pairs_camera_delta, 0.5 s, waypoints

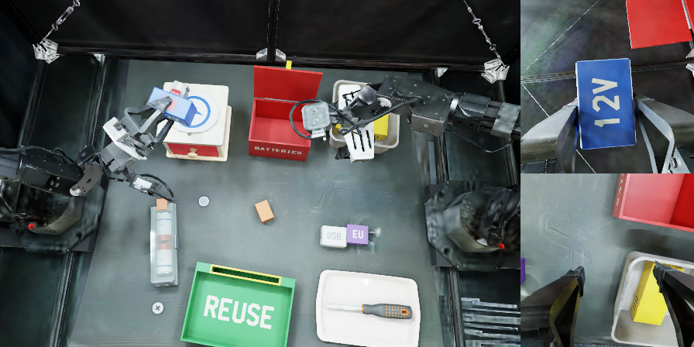R 162 -72 846, -22 27 94, -10 -96 26, 67. L -165 -121 731, 80 -60 6, 3 14 99, 48. Camera 923, 1 -30 -95

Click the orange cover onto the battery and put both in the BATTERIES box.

R: position x=-120 y=+101 z=-14 rotation rx=+1.0 ry=+2.5 rz=-14.9 grip=+1 | L: position x=+0 y=+0 z=+3 rotation rx=+0.2 ry=-0.8 rz=+0.0 grip=-12
